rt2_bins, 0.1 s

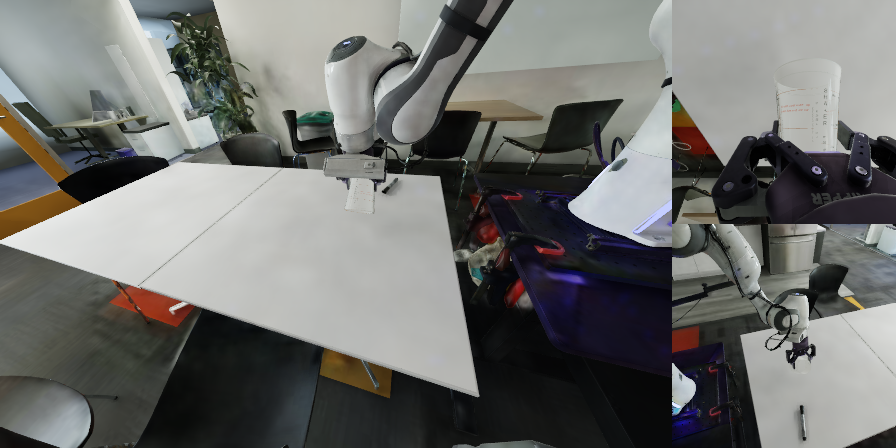R 555 -46 107, -1 -36 -93, 100 -2 0, 77. Camera 457 499 404, 27 -74 -61, -96 -28 -8

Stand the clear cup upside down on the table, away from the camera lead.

0 133 131 128 113 128 129 147
